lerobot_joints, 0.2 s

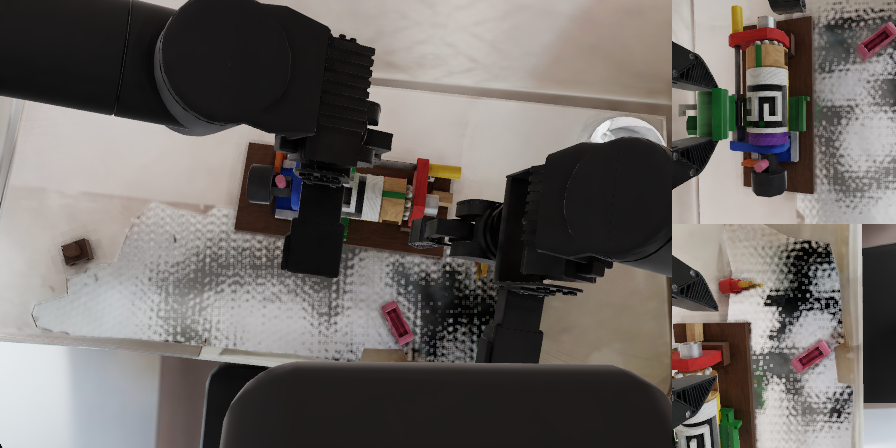R joints -125 -24 153 -140 5 20 25, 282 -72 116, 12 19 -98, 5 98 19, 60. L joints 77 145 62 -124 -21 1 -67, 362 55 165, 20 -1 -98, 5 100 0, 44. Camera 135 36 855, 21 2 -98, 9 -100 0
{"right_j1.pos": -124.5, "right_j2.pos": -24.4, "right_j3.pos": 153.0, "right_j4.pos": -139.8, "right_j5.pos": 5.0, "right_j6.pos": 19.7, "right_j7.pos": 25.2, "right_grip.pos": 56, "left_j1.pos": 76.8, "left_j2.pos": 145.3, "left_j3.pos": 61.6, "left_j4.pos": -123.7, "left_j5.pos": -20.8, "left_j6.pos": 0.6, "left_j7.pos": -66.6, "left_grip.pos": 40}

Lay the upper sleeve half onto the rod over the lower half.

{"right_j1.pos": -124.5, "right_j2.pos": -24.4, "right_j3.pos": 153.0, "right_j4.pos": -139.8, "right_j5.pos": 5.0, "right_j6.pos": 19.7, "right_j7.pos": 25.2, "right_grip.pos": 56, "left_j1.pos": 77.3, "left_j2.pos": 145.8, "left_j3.pos": 61.2, "left_j4.pos": -122.9, "left_j5.pos": -21.3, "left_j6.pos": 0.7, "left_j7.pos": -66.3, "left_grip.pos": 0}
